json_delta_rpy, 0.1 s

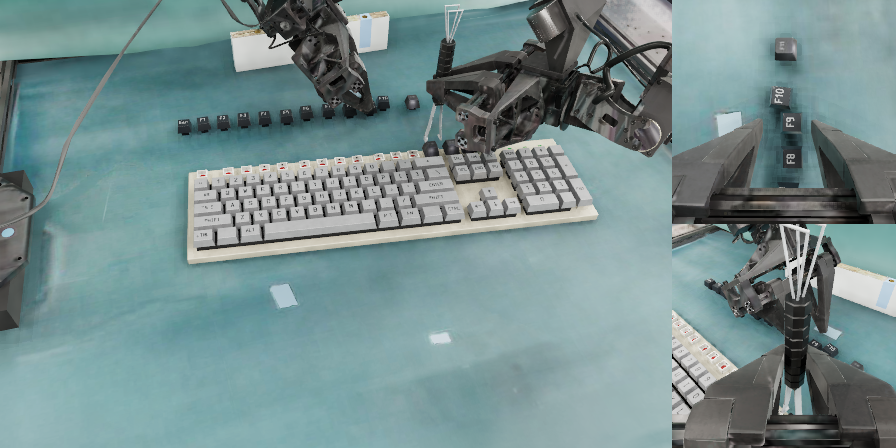R 52 -64 120, 78 62 -13, 62 -78 0, 11. L 159 -15 30, -6 -59 -81, -100 7 2, 32. Camera -447 179 487, 65 -17 -74, -24 -97 1

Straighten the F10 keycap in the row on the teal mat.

{"right": {"grip": 0.00}, "left": {"position": {"x": 0.3, "y": -0.4, "z": 0.3}}}
